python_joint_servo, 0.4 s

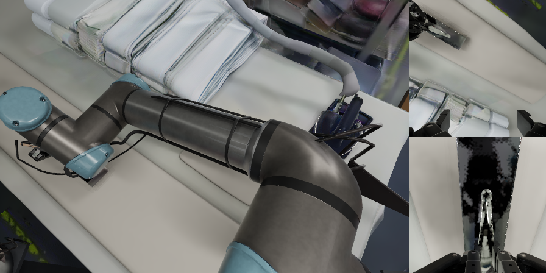R joints 153 -28 41 -130 -93 5, 329 396 95, 24 38 -89, -85 53 0, 18. L joints 72 -126 112 -104 -81 -15, 381 582 430, 49 1 -87, -1 100 1, 88. Camera 20 -53 686, 51 7 -85, 7 -100 -4
right.servo_j([2.671, -0.490, 0.717, -2.266, -1.616, 0.086])
right.gripper.move(0.018)
left.servo_j([1.260, -2.196, 1.950, -1.816, -1.415, -0.269])
left.gripper.move(0.088)

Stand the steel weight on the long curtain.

right.servo_j([2.671, -0.476, 0.731, -2.293, -1.616, 0.086])
right.gripper.move(0.000)
